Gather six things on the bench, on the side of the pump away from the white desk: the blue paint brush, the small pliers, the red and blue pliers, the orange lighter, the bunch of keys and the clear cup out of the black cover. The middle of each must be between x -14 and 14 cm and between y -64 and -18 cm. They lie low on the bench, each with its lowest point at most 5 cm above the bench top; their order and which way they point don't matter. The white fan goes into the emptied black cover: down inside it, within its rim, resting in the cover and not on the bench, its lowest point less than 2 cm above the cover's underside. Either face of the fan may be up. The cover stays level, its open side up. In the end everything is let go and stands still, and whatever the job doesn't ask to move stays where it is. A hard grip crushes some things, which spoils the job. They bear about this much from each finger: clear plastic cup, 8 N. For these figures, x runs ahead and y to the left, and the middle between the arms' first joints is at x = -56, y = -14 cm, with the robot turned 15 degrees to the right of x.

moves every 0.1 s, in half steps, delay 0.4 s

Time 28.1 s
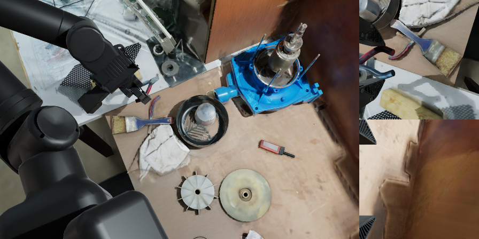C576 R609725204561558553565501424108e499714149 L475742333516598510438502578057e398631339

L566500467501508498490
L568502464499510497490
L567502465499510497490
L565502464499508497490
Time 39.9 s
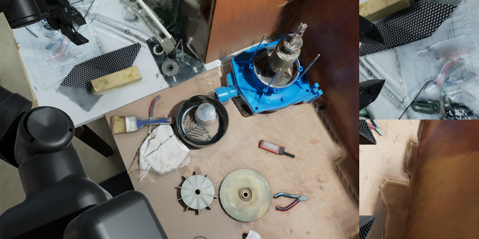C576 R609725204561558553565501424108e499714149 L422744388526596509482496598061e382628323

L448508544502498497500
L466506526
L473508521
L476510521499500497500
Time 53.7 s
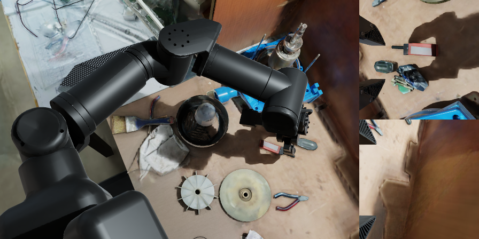C576 R609725204561558553565501424108e499714149 L584752298536593497526493596060e496665327

L433496502501494510500e470494527
L435494508502494508500
L432496509501494510500
L432498509500494512500
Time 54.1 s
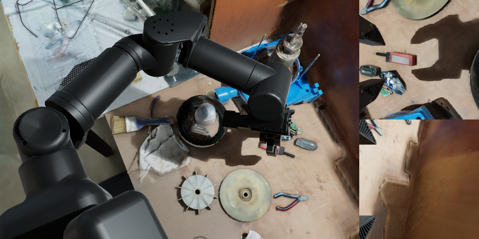C576 R609725204561558553565501424108e499714149 L570751297529596498521496598060e488667333

L434500510500492512500
L433500511499492513500
L430500512501494514500
L433498516502494513500
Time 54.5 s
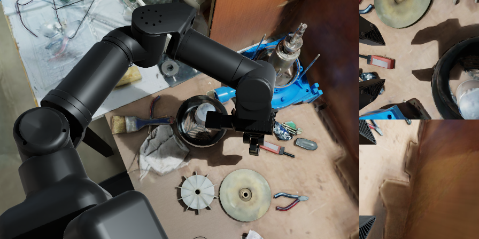C576 R609725204561558553565501424108e499714149 L556750299522597500516497599060e482666338

L433498516501492514500
L433500518500492516500
L435500520500492516500
L436498522500492516500
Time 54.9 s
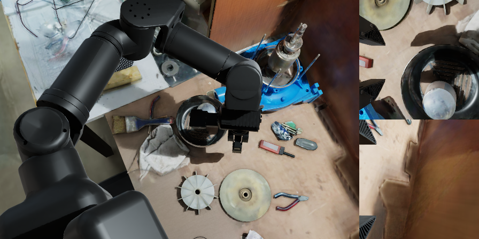C576 R609725204561558553565501424108e499714149 L541750301512599500511498599060e476666342

L436498522500492516500
L436498525500492516500
L435498527500494516500
L437498528499494518500
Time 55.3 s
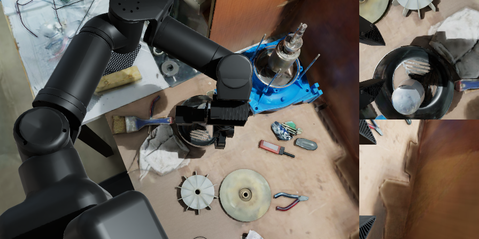C576 R609725204561558553565501424108e499714149 L527750304500600500505500600060e470665346

L437500528499492518500
L437500532500492519500
L437500532499492521500
L464500521500494512500
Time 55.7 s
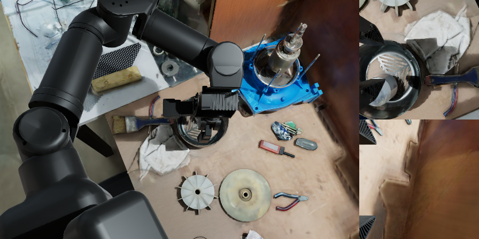C576 R609725204561558553565501424108e499714149 L513749309487599498499502600060e464663348

L470500519499496509500
L464498521497496512500
L464500525499494513500
L480500514500496507500
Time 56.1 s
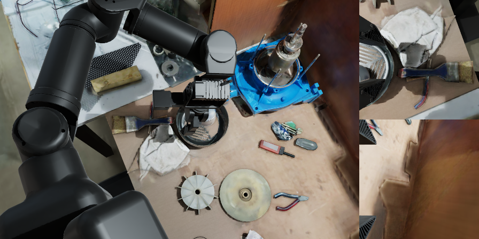C576 R609725204561558553565501424108e499714149 L502750314475597496493503600060e460662350

L484502511501498505500
L481500512500498507500
L482500515499498506500
L486500512500498504500
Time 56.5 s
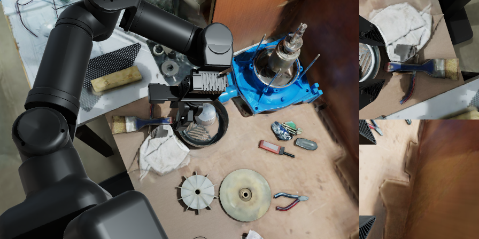C576 R609725204561558553565501424108e499714149 L496750317467594493490504599060e458661350

L488500509500498504500
L488500509500498504500
L488500512
L488500512500498504500
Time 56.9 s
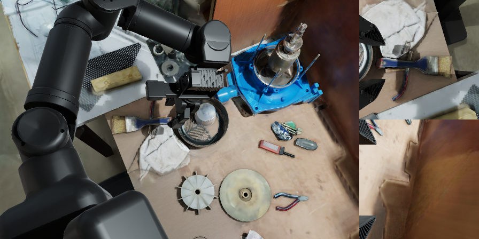C576 R609725204561558553565501424108e499714149 L492750319463593492488504599060e457661351

L494500506e504490500
hold
L502498504
hold
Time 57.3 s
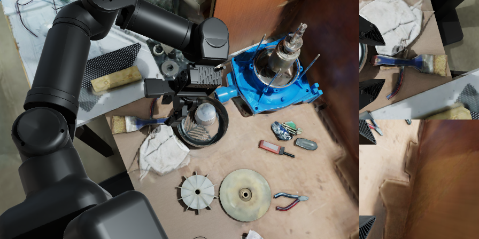C576 R609725204561558553565501424108e499714149 L489750320461591490486504599060e457661351

hold
hold
hold
L481512496501502503476
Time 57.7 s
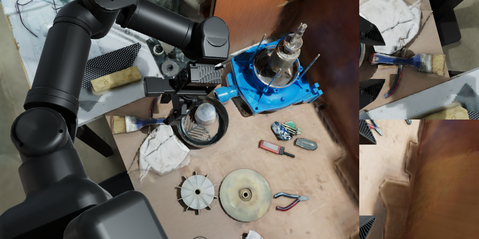C576 R609725204561558553565501424108e499714149 L489750321460591491486504599060e457660351

L458522492501504505476
L447530487502504508482
L450534487500504507493
L456540488499502506500
L461544491
L469544493
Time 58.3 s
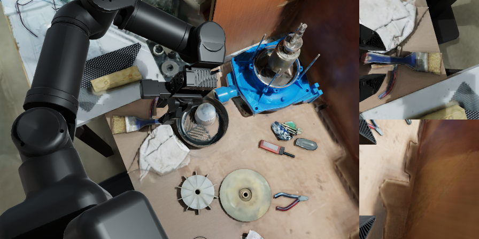C576 R609725204561558553565501424108e499714149 L483754320457590493489502599038e455662351

L474542494
L481530496
L486522496
L494512499500500500465
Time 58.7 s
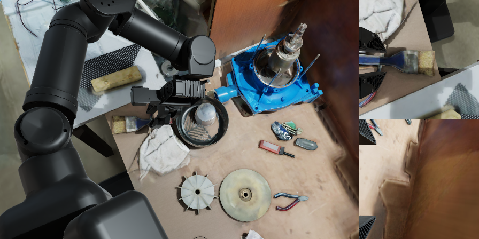C576 R609725204561558553565501424108e499714149 L476762318455589494490502599036e453665350

L497504498500500500465
L501500498500500500476
L501500498500500500477
L501500498500500500477
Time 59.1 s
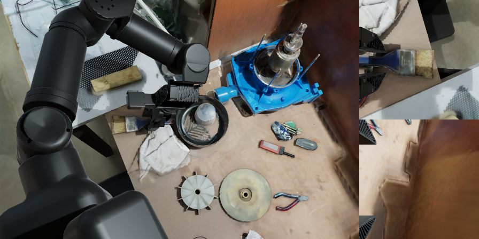C576 R609725204561558553565501424108e499714149 L473767318455589494490502599025e452667350

L501500498500500500477
L501452498
L498402499
L504432505
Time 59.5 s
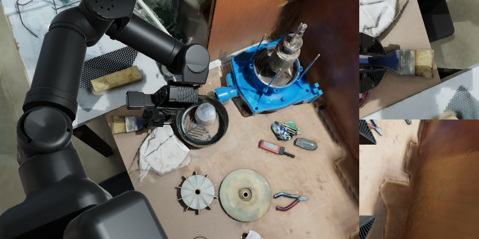C576 R609725204561558553565501424108e499714149 L473767318455589494490502599024e451666350

L502482504
hold
hold
hold
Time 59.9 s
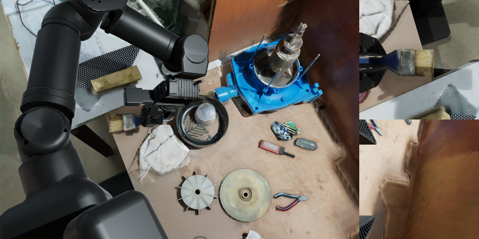C576 R609725204561558553565501424108e499714149 L473755317455589494490502599023e449663352

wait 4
L515456490500492500490
L528414480500484500490
L547420472499478497490
L554442467500472500490
L556460464500472500490
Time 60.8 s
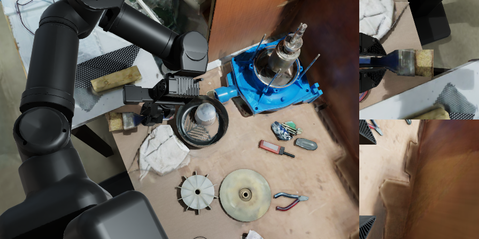C576 R609725204561558553565501424108e499714149 L473751317454589492487502599023e448660352

L556470464498474499490
L558476465498472499490
L563482465499470497490
L563486465499470497490e526484499
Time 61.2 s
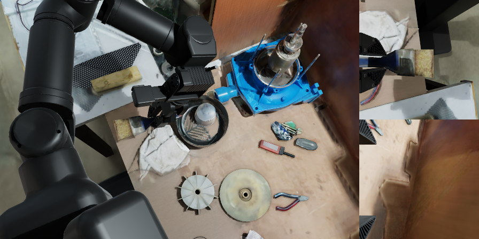C576 R609725204561558553565501424108e499714149 L483738310457589484468502595023e448656353

L563488465498470499490e527484497
L562490470500470500490
L563494468500468500490
L565496469498468499490
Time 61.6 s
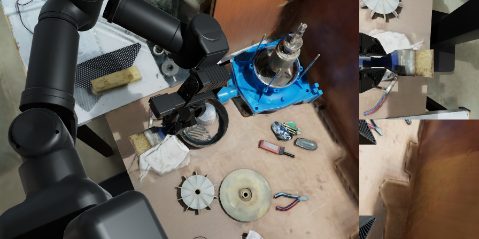C576 R609725204561558553565501424108e499714149 L496734302462589473448503585023e452654353

L565496469498470499490
L566500472498470499490
L567500473498470499490
L566504474498468499490
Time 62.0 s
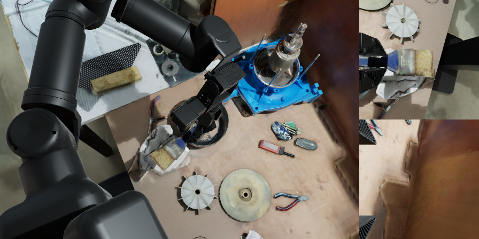C576 R609725204561558553565501424108e499714149 L509733296469589465429503571023e457653352

L566506474498468499490
L565506476497468501490
L568506475497468501490
L567510477498468499490
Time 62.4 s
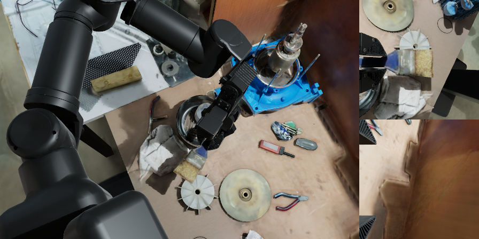C576 R609725204561558553565501424108e499714149 L523733291479588458415504552023e462653351

L566510479498470499490
L567512482498470499490
L569512483498468499490
L567514482497468501490
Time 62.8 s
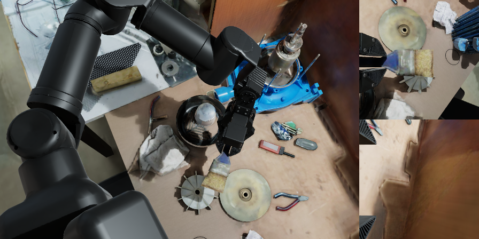C576 R609725204561558553565501424108e499714149 L537735286490588453405505530023e468654349

L567514484498470499490
L566516486498470499490
L566516486498470499490
L568518487498470499490
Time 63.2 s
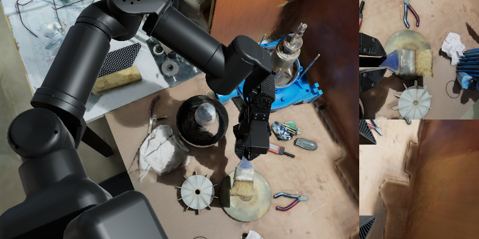C576 R609725204561558553565501424108e499714149 L551738283501587451400505506023e474656346

L567518489497470498490
L566520490497470498490
L567522493497470501490
L567524493498470499490
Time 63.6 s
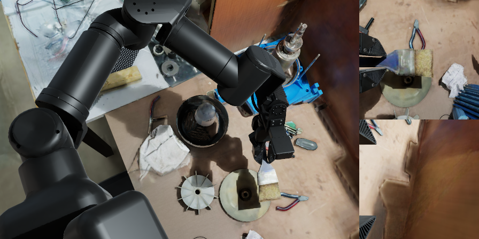C576 R609725204561558553565501424108e499714149 L565741281513587453402506483023e481659341

L567526493497470498490
L564528494497470498490
L565530497498470499490
L560532496497472501490e536518454
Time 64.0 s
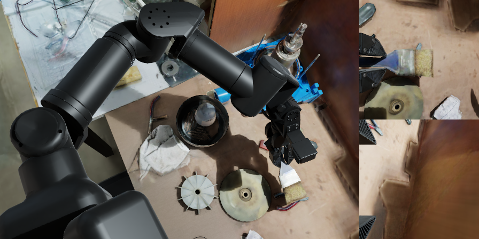C576 R609725204561558553565501424108e499714149 L579745280525586456408507462023e488663335

L560534496497474498490
L559540502499474497490
L554544499498476499490
L540544498497482501490
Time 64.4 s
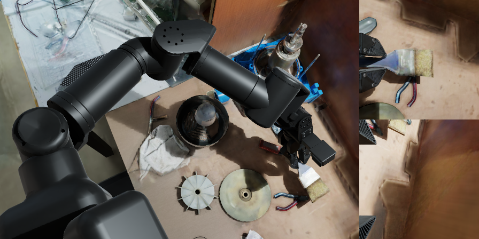C576 R609725204561558553565501424108e499714149 L593751280535585461418507443023e495668326

L531542500497486501490
L518534501500490500490
L508526498
L502514497498498499520
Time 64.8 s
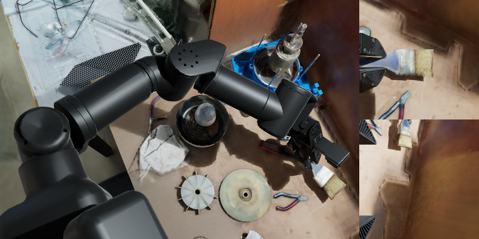C576 R609725204561558553565501424108e499714149 L604759280542585467429508430023e500673316

L499506497498500499520
L501502498500500500518
L501502498500500500507
hold
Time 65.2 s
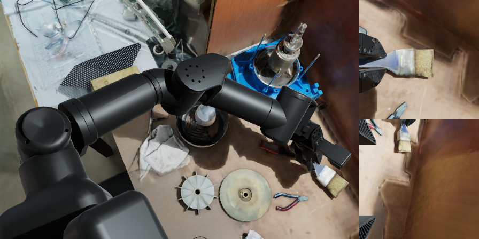C576 R609725204561558553565501424108e499714149 L606765281543585469432508427024e503675311

hold
hold
hold
L489452507500500500519
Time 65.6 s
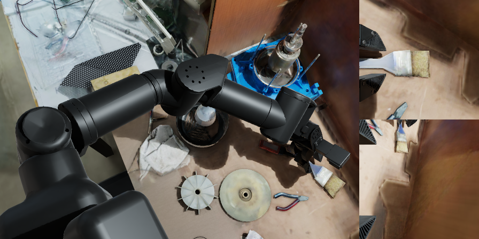C576 R609725204561558553565501424108e499714149 L606765281543584468432508427041e502675311

L477406515500500500519
L470388524502508497514
L453404516505518499505
L443434517507520500500
L441452516507520497500
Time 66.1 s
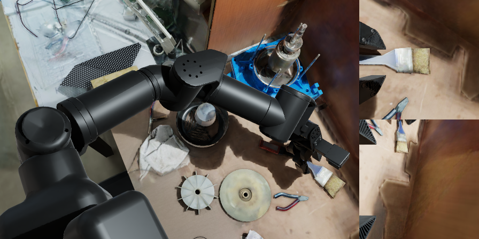C576 R609725204561558553565501424108e499714149 L603757282542585469432507427056e500672317

L448468518505516499500
L446470517507518500500e466462542
L441470516508522498500e461458542
L447472519508518498500
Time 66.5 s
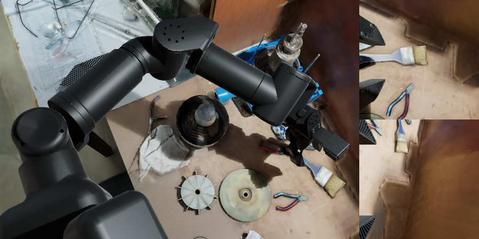C576 R609725204561558553565501424108e499714149 L592742285539586466423510437060e493663331

L444476520507518497500
L441476516505520499500
L447480519505516499500
L471484510504510498500
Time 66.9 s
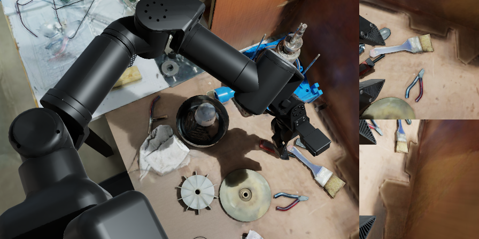C576 R609725204561558553565501424108e499714149 L581737289535587465415514448060e484657339

L474490508503508499500
L473490507503510499500
L473490510504508498500
L477492507504508498500
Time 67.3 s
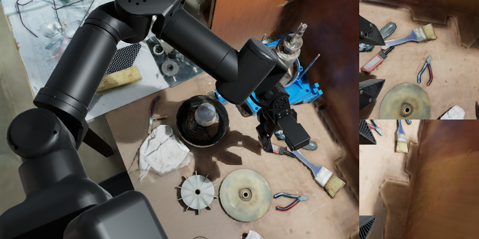C576 R609725204561558553565501424108e499714149 L571733291532588464410516459060e476653345

L481492505503506499500
L484494507500504500500
L487494506501504498500
L487496506503504499500
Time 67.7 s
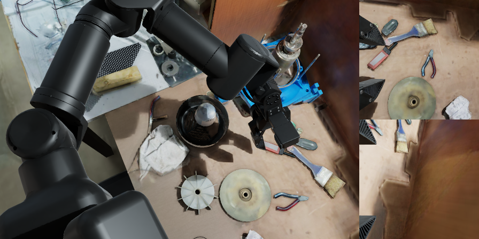C576 R609725204561558553565501424108e499714149 L566731292531588464408518465060e472651347

L486494503503506499500
L490494506
L495498504
hold
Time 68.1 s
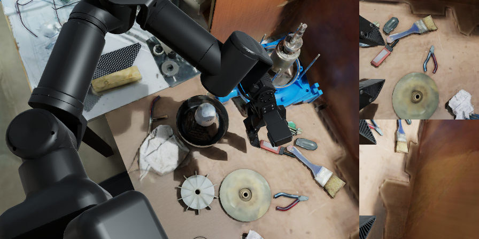C576 R609725204561558553565501424108e499714149 L563730293530588464407519468060e469650348

hold
hold
L493502508e491502504
L474512531503504499500e468504511
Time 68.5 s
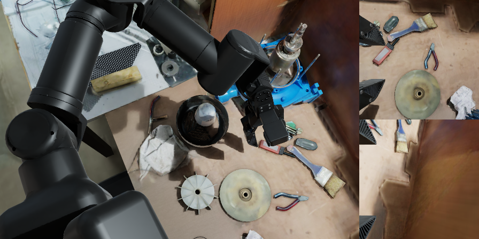C576 R609725204561558553565501424108e499714149 L561730294529589464406519470060e467650349

L446528559505508499500e435510520
L412544582508510502500e405512523
L376554591512512507500e381512520
L345560592515516509500e366508511
L319562581515518514500e357502499
L302558571517520519500e356496484
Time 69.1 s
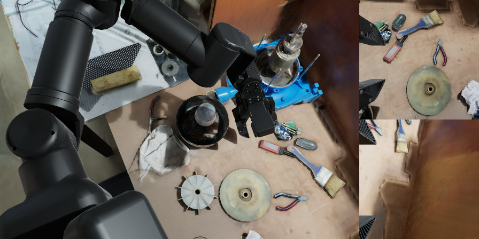C576 R609725204561558553565501424108e499714149 L552734305528590466405521477060e455651352

L299550557517520522500e365490473
L308540542515518523500e379484465
L329530529513516522500e400482461
L371518517509512517500e424488467
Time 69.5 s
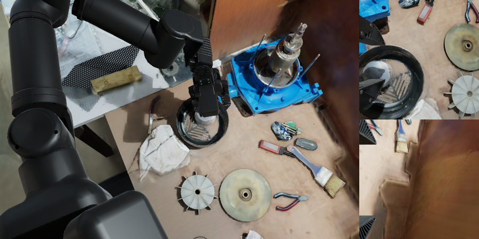C576 R609725204561558553565501424108e499714149 L516746323516596476401515494060e428651352

L426508507504508509500e457492479
L473502503e485496491
L494500499
hold
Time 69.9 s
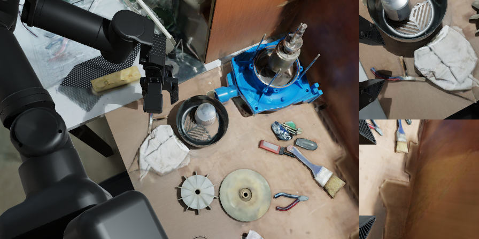C576 R609725204561558553565501424108e499714149 L481752331499599485400500507060e408649346

hold
hold
hold
L499522497502500501484
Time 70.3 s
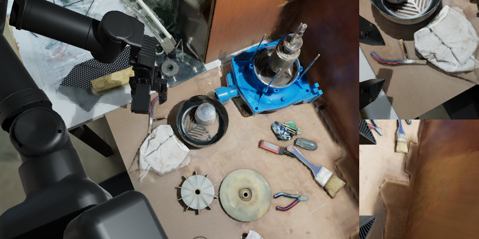C576 R609725204561558553565501424108e499714149 L478753331497599485400499509060e405648345

L500546496502502501484
L497558489499504502488
L494558490
L493552491
L493546491
L497536493
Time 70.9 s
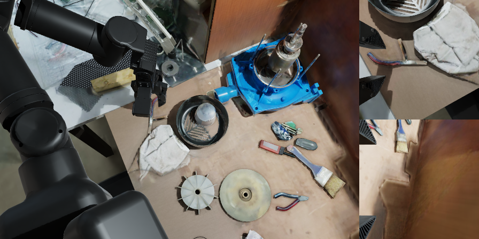C576 R609725204561558553565501424108e499714149 L478760330497599486400499510046e408649346

L496526495
L498514499500500500460
L498504499500500500460
L500502500500500500467
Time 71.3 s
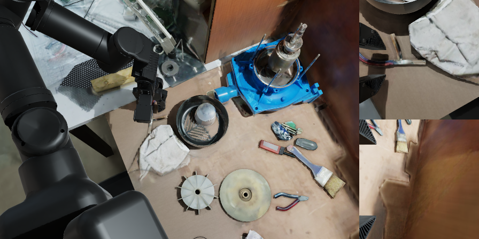C576 R609725204561558553565501424108e499714149 L478769329497599486401498510045e412652348

L500502500500500500487
L500502500500500500490
L500500500500500500490
L500500500500500500490
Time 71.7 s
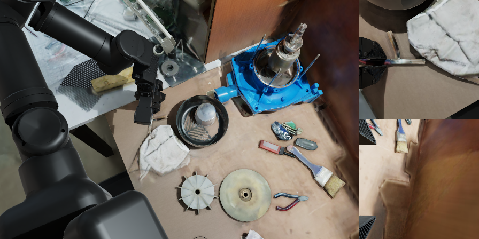C576 R609725204561558553565501424108e499714149 L477770329497599486401498510011e414652349

L500452507
L502404513
L512428512
L513476505
L503496499
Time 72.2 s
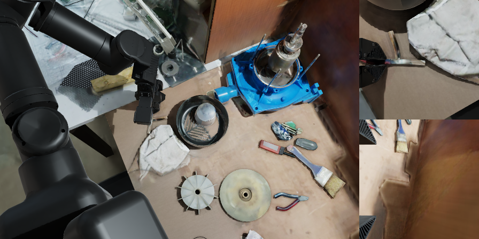C576 R609725204561558553565501424108e499714149 L476767329495599486401497510011e412651348

hold
hold
hold
hold
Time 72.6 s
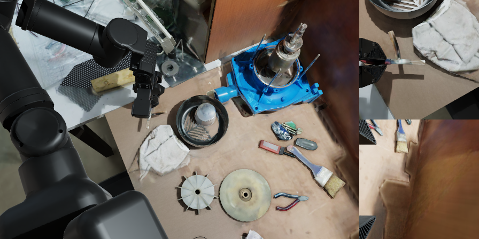C576 R609725204561558553565501424108e499714149 L478758330497599486401498510011e407649346

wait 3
L517458491500496500490
L533416484500494500490
L556422480500492496490
L564446478500490496490
L564464471501490498490
L564472471501490498490
L561480468500490500490
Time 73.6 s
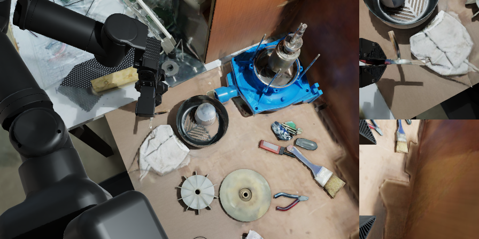C576 R609725204561558553565501424108e499714149 L483747327497599485400498505011e408649346

L561484471500490500490
L563488468500492500490
L565490469501490498490
L564494471501490498490
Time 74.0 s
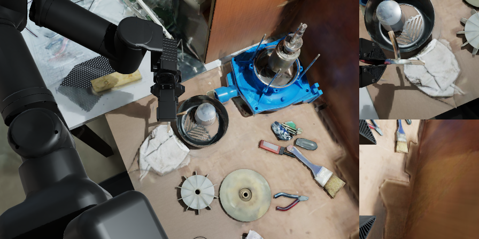C576 R609725204561558553565501424108e499714149 L495741322498599485400498496011e418650350

L564498471501490498490
L564500471501488498490
L562502470500488500490
L563506468502490501490
